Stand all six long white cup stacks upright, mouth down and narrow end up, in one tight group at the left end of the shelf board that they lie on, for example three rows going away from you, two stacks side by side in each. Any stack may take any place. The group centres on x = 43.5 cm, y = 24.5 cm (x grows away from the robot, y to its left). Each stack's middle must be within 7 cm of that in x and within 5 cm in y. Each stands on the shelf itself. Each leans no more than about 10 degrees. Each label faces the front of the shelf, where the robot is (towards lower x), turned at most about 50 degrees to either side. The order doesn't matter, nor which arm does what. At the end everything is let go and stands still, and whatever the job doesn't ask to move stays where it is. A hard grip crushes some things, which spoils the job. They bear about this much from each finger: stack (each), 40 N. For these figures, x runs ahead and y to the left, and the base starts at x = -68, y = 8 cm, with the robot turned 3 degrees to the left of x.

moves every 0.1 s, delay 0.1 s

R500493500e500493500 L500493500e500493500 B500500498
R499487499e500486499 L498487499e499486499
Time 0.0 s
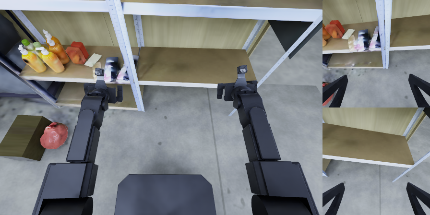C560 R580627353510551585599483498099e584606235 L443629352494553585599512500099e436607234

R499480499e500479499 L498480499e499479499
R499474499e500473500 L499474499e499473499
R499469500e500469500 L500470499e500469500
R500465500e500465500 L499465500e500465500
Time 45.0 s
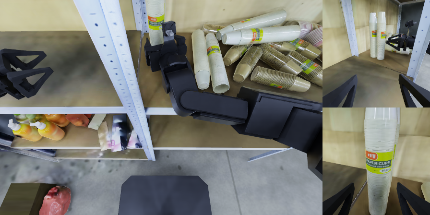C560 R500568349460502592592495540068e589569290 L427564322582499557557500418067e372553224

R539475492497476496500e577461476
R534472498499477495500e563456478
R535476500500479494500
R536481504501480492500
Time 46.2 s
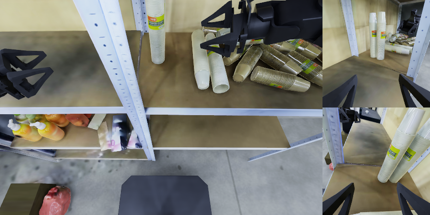C560 R529559340407533516507472596068e626530281 L427564322582499557557500418067e372553224

R517500517512482486500
R513496516513484487500
R512495514513485488500
R509500512513485487500
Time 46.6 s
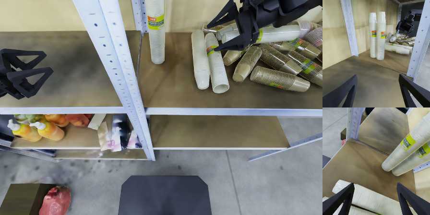C560 R537564344416555496469458585068e620524289 L427564322582499557557500418067e372553224

R505500511513484487500
R503503511514482485500
R502507511515482483500
R501510512516481482500
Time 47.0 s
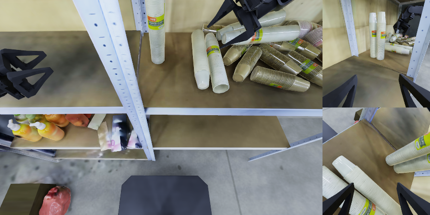C560 R539567349431572490441452565068e613517295 L427564322582499557557500418067e372553224

R500512512517481481500
R498514512517480480500
R496513511516480481500
R496514512515481481500
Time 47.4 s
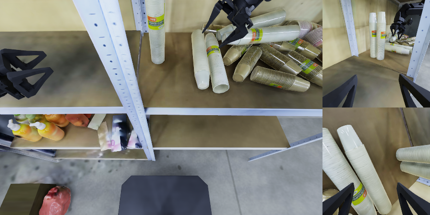C560 R539573354455589494415459534068e605509300 L427564322582499557557500418067e372553224

R496515513514481482500
R495516510510485485500
R496515507507489488500
R500509506505494492500
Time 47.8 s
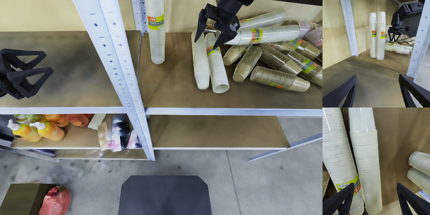C560 R536581357474597500404474508068e597506305 L427564322582499557557500418067e372553224

R503503505503498495500
R504498506502500498500
R503497505
R503496505
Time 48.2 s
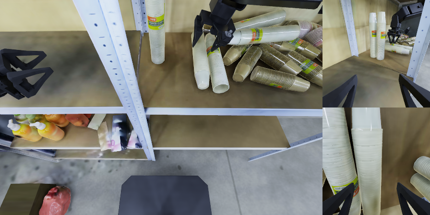C560 R536582358477597500403477505068e594506306 L427564322582499557557500418067e372553224

R503496504
R502496504
R502496503
R501496503
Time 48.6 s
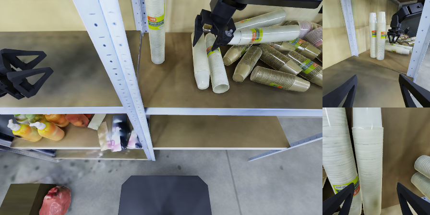C560 R537582358478597501403478506068e594506306 L427564322582499557557500418067e372553224

R501498502
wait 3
R499501500500500499500
R498504501501500498500
R496514501501500497500
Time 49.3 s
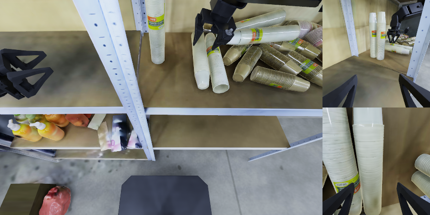C560 R537582359479598502402479505068e593506307 L427564322582499557557500418067e372553224

R495524501500500496500
R494532500
R493540496
R490532495
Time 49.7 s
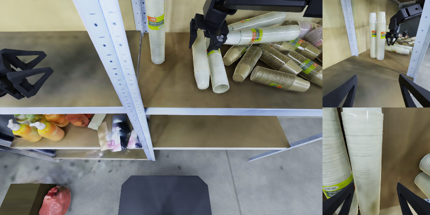C560 R534590362483598505402483505068e588509309 L427564322582499557557500418067e372553224

R484523495
R476514495
R477506498
R478504498
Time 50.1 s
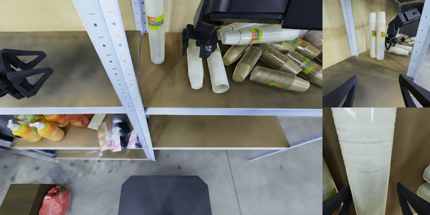C560 R527595361484599504401483504068e582513311 L427564322582499557557500418067e372553224

R479505498
R479505497
R478505497
R482504497
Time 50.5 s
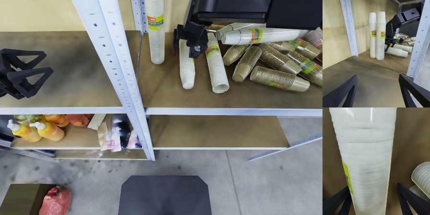C560 R520595362484599504401484504068e576513313 L427564322582499557557500418067e372553224

R485504497
R491503497
R495504497
R497504497
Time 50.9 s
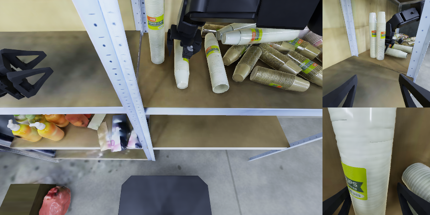C560 R517595362484599504401484504068e573514314 L427564322582499557557500418067e372553224

R498504496
R497503496
R497503495
R497503495
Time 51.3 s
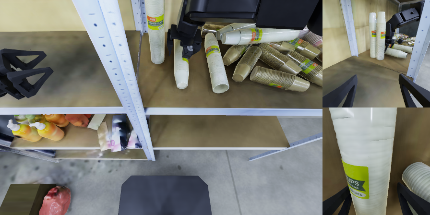C560 R517595362484599504401483505068e573514314 L427564322582499557557500418067e372553224

R498503497
R499501498
hold
hold
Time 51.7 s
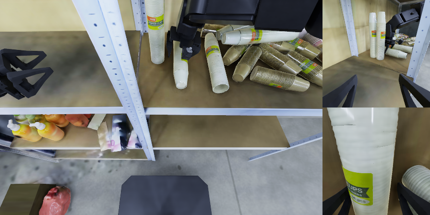C560 R516596361483599503402483505068e573515314 L427564322582499557557500418067e372553224

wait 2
R500499499500500500492
R500499500500500500492
R500499500500500500485
R500499500500500500485
R500499500500500500485
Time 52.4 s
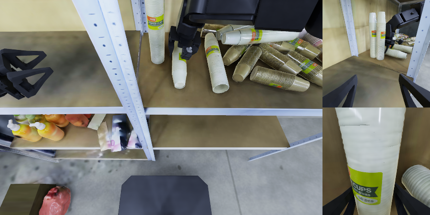C560 R516596361483599503402483505049e573515314 L427564322582499557557500418067e372553224

R500499500500500500491
R500499500500500500493
R500499500500500500494
R500499500500500500494
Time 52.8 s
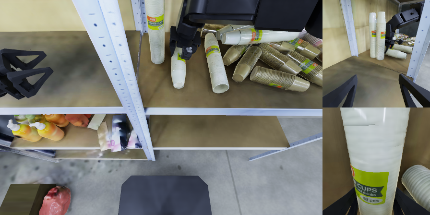C560 R516596361483599503402483505046e574514313 L427564322582499557557500418067e372553224

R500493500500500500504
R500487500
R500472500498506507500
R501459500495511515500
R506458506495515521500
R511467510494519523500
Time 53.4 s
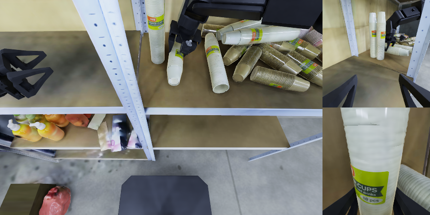C560 R513589358469595497406470516046e578515312 L427564322582499557557500418067e372553224

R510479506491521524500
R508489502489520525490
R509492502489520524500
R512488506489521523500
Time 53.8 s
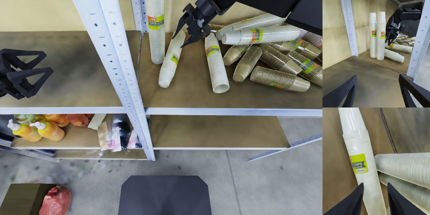C560 R514578360434575499434443548037e593522307 L427564322582499557557500418067e372553224

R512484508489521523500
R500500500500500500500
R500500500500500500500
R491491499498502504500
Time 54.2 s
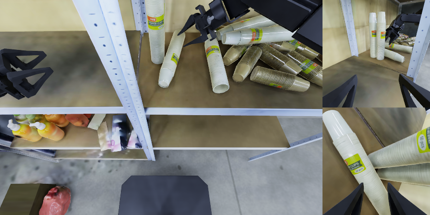C560 R515578360424565501449440562037e600530303 L428564322582499557557500418067e372553224

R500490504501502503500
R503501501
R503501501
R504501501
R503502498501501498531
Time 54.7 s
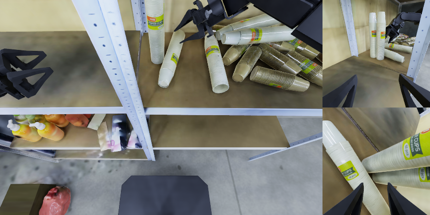C560 R514574361422562503453437561037e599530303 L427564322582499557557500418067e372553224

R500502494502500496531
R496504485504498489518
R494505479507496482500
R490501474510492479500
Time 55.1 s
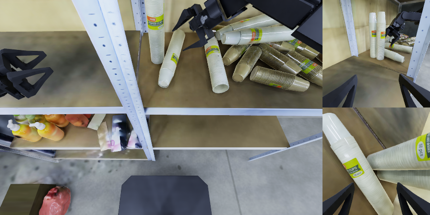C560 R515579357433574508443443559067e598529304 L427564322582499557557500418067e372553224

R487499474511489477500
R484494477512486477500
R486495479511485477500
R491496482509486477500
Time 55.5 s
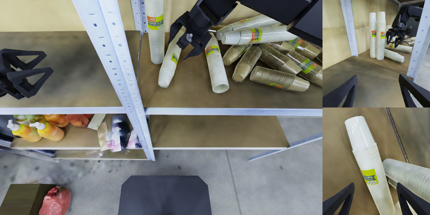C560 R512580349460591511419460543067e592523307 L427564322582499557557500418067e372553224

R493495485508487478500
R492500491507489483500
R492506494506491487500e472475508
R497509497502496492500e482480505
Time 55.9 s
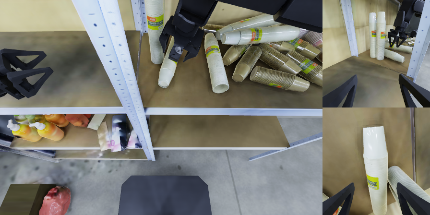C560 R510583344481597515407478529067e583516311 L427564322582499557557500418067e372553224

R499503501502498495500
R500498504
R500498503
R499498502
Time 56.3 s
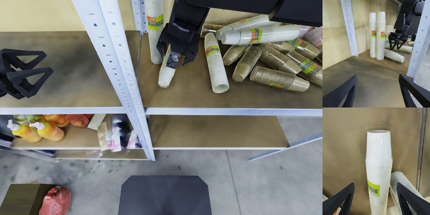C560 R510584344485598515405481527067e579513312 L427564322582499557557500418067e372553224

R499497502
R499497502
R499497502
R499497502
R500497502
R500498501
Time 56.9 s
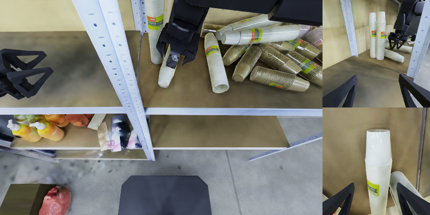C560 R510584344485598516405481526067e579512312 L427564322582499557557500418067e372553224

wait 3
R499501500
R498503501501500498500
R495511501502500496500
R492519501502500495500e480501505
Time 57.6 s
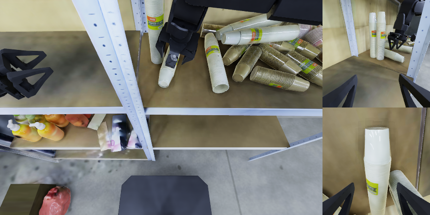C560 R509584346488597519405483526067e577512313 L427564322582499557557500418067e372553224

R493526500500500497500e481502504
R499529501500500497500
R501523503
R500522499
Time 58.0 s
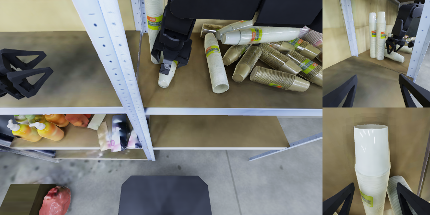C560 R507592348491597521405485526067e571513314 L427564322582499557557500418067e372553224

R499517496
R500510497e495499501
R500505497e496496500
R502504497
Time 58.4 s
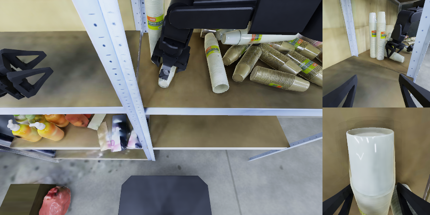C560 R507598346491598519404486526067e570515314 L427564322582499557557500418067e372553224

R499498500
hold
hold
hold
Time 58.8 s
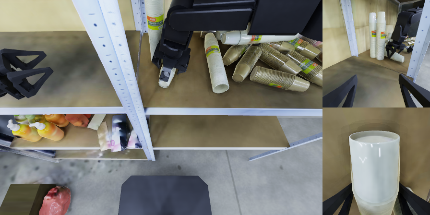C560 R507597346491598519404486526067e570515314 L427564322582499557557500418067e372553224

hold
hold
hold
R500499501500500500492
R500499501500500500492
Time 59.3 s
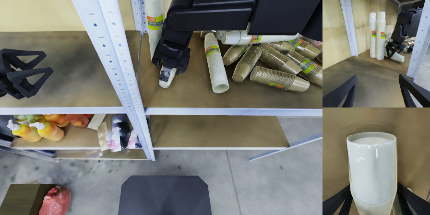C560 R507597346491598519404486526064e570515314 L427564322582499557557500418067e372553224

R501499501500500499485
R501500500500500499485
R501500500500500500485
R500500499500500500490
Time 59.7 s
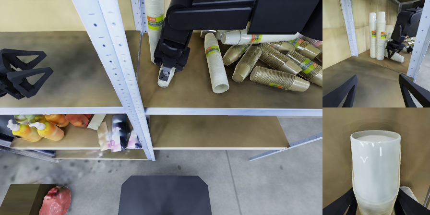C560 R507597347491598520404486526049e570515314 L427564322582499557557500418067e372553224

R501500499500500500492
R500500499499500500492
R501500499499500500492
R501494499
R502488499
R503469500497504507490
R503453501494508514490
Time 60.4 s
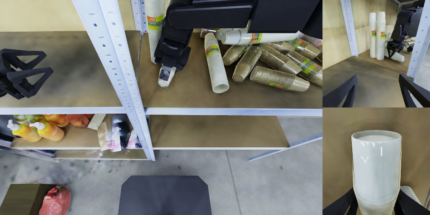C560 R506595345489598516405485528048e573513313 L427564322582499557557500418067e372553224

R509448508493514521490
R512456512491517524490
R513466511489517525490e545501486
R512470512488518525490e539505486
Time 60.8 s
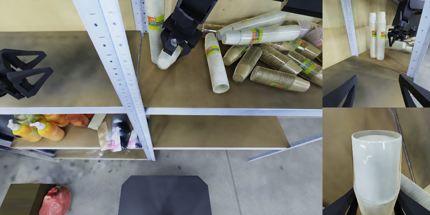C560 R508576346461592507421463549048e587511309 L427564322582499557557500418067e372553224

R514473516487518523490
R513472519487519524490
R514474521486519524490
R515475522486519523490
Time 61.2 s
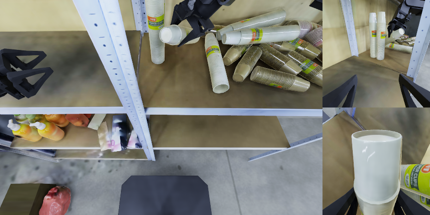C560 R510565350434575502449453572048e598515305 L427564322582499557557500418067e372553224

R516476524485520523490
R517477525486520522490
R519480526485520521490
R521482526484519521490
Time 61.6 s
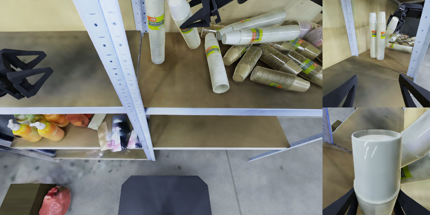C560 R514555358414550507484461591048e604520301 L427564322582499557557500418067e372553224

R523484527484519520490
R524487527483519520490
R523490526483518518490e510520491
R522492526484517517490e508520492
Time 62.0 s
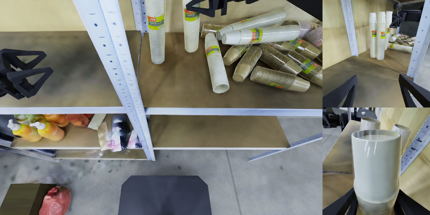C560 R520548367406528519515484598048e608525299 L427564322582499557557500418067e372553224

R512494521487514515490
R506497517491511511490
R500496510495506507490
R498498505498503504490
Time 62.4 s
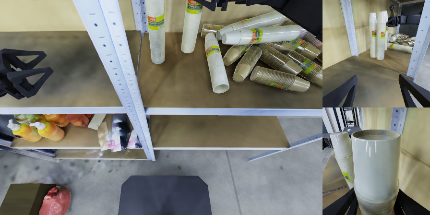C560 R522547373406517530530501595048e608530298 L427564322582499557557500418067e372553224

R497497502
R498498500
R498498499
R499498500
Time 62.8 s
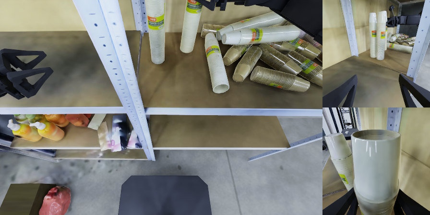C560 R522547375407516532533502594048e608531298 L427564322582499557557500418067e372553224

R499497500
R498498499
R499498499
hold
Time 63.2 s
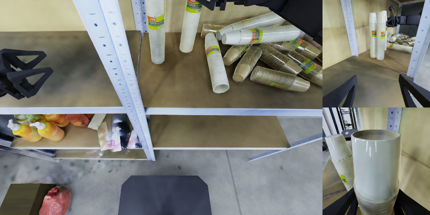C560 R522546374406515532533503595048e607531298 L427564322582499557557500418067e372553224

R499498499
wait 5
R498500501
R496500502
R487502504
R481504506501500500490
R477507507
R479509509
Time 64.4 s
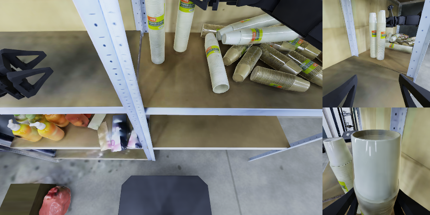C560 R514546375406513530531502595048e604532300 L427564322582499557557500418067e372553224

R488510508
R495511506
R502512505
R503512504
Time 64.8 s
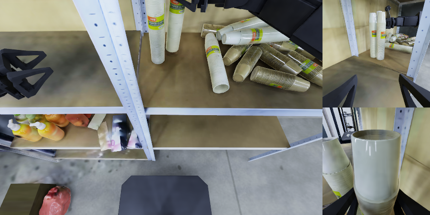C560 R510548376406512531531502595048e600534302 L427564322582499557557500418067e372553224

R503511503
R502509502
R502507503
R502506503
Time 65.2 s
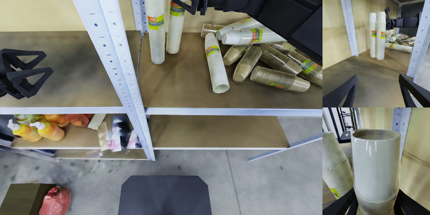C560 R510550377406512531532503595048e600535302 L427564322582499557557500418067e372553224

R502505502
R502505502
R502505502
R502505502
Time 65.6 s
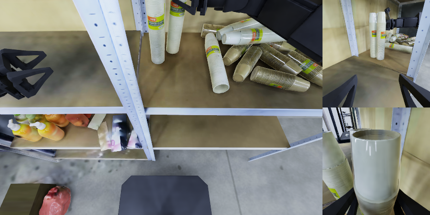C560 R510551377406512532532502595048e600535302 L427564322582499557557500418067e372553224

R501504501
hold
hold
hold
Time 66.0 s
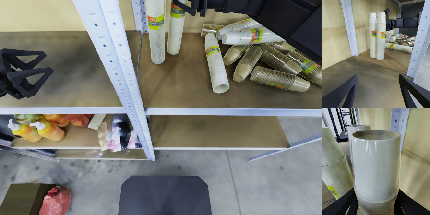C560 R511552378406513532532502595048e599535302 L427564322582499557557500418067e372553224

hold
R500499500500500500522
R500498500500500500522
R500498500500500500516
R500498500
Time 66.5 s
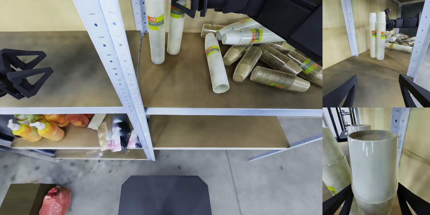C560 R511552378406513532532502595068e599535302 L427564322582499557557500418067e372553224

R506498498
R511498497
R533501492501500496500
R554504487501500492500
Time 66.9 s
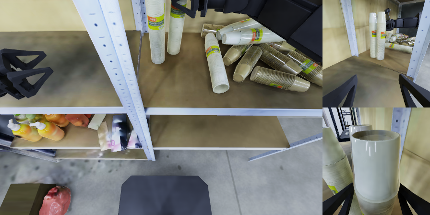C560 R512551376406514530530502595068e602533301 L427564322582499557557500418067e372553224

R565510493503500482500
R559513499505498473500
R549506503505496470500
R548498508506497471500
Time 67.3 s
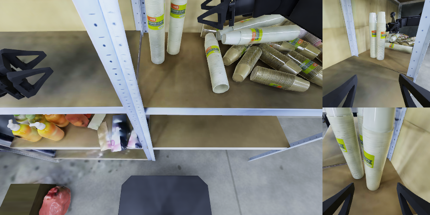C560 R534560372414544526523489597068e611527296 L428564322582499557557500418067e372553224

R553503507505498471500e507474496
R557507504503499470500e507478495
R556502502502499472500
R556496502503498472500
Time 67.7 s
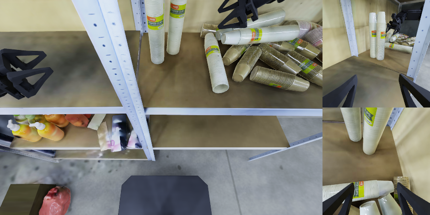C560 R552566371439576522509479597068e611517296 L427564322582499557557500418067e372553224

R558495500502498471500
R558497496500498471500
R555497496499498472500
R551494496499499473500
